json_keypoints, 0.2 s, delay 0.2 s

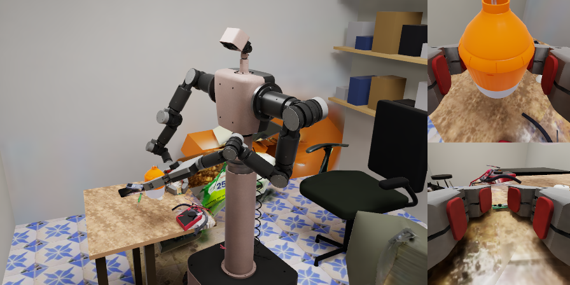R 263 -164 20, 25 96 -14, 97 -26 -3, 23. L 458 -43 174, 51 -72 -47, -83 -56 -3, 73. Base. Camera 1026 1385 912, -50 -80 -34, -85 53 0
{"right": {"points": [232.6, -278.5, 37.4, 242.0, -158.1, 21.1, 283.1, -169.0, 19.6]}, "left": {"points": [397.5, 44.1, 230.4, 420.0, -68.8, 172.8, 496.9, -16.7, 175.8]}, "base": [0.0, 0.0, 0.000]}

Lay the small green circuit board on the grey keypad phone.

{"right": {"points": [221.0, -279.7, 72.8, 229.9, -159.2, 57.7, 270.7, -169.8, 56.0]}, "left": {"points": [397.2, 44.2, 230.5, 420.1, -68.2, 172.7, 495.9, -16.8, 175.6]}, "base": [0.0, 0.0, 0.001]}
